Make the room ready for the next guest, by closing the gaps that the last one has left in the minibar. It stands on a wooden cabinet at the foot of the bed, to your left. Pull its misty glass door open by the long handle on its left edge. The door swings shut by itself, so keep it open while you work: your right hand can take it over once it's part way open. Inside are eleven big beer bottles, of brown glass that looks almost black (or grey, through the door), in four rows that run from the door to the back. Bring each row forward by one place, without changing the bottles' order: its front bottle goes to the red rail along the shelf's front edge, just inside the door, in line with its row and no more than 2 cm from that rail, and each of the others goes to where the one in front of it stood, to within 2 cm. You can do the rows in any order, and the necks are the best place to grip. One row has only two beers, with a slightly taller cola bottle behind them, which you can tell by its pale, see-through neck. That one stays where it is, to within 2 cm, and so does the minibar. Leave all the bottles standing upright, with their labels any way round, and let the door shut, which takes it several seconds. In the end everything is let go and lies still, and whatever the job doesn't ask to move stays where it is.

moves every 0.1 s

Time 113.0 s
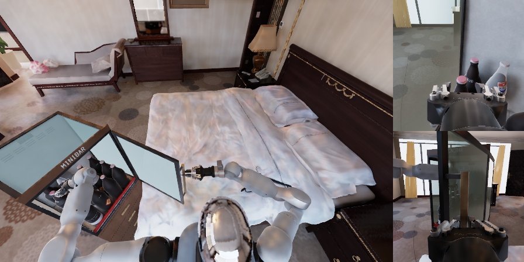C547 R478713363401514500501500600017e632710319 L289732345415553497496500600056e377685261

R502499503 L499506497
R502499503 L501507498
R502499503 L501507498
R502499503 L501506498
R502499503 L501506497
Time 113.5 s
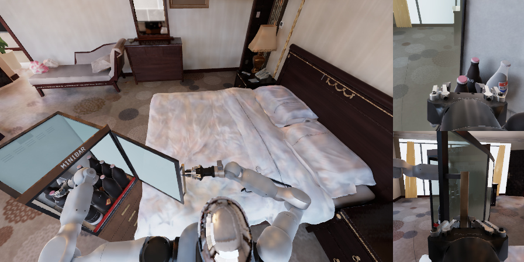C547 R478713363401514500501500600017e632710319 L289733345416554496496500600056e377685262

R502499503 L501504498
R502499503 L501503499
R502499503 L500502499
R502499503
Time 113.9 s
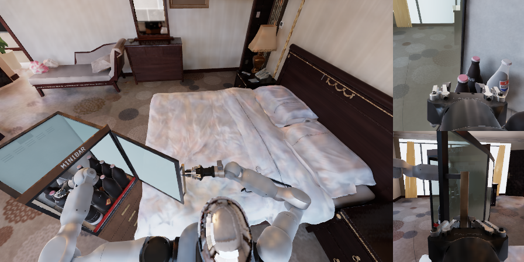C547 R478713363401514500501500600017e632710319 L289734345416554496496501600056e377685262

R502499503
R502499503
R502499503
R502499503 L494506500
R502499503 L487511499
R502499503 L481515497
R502499503 L480515497
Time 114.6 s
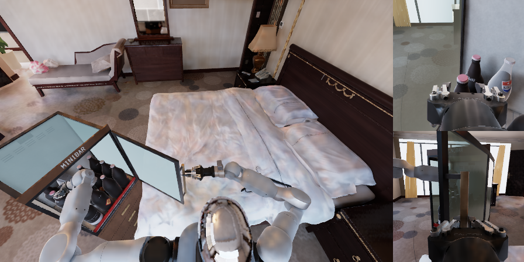C547 R478713363401514500501500600017e632710319 L285738345416554497496501600056e377685263

R502499503 L483513497
R502499503 L486510497
R502499503 L489508498
R502499503 L491506498
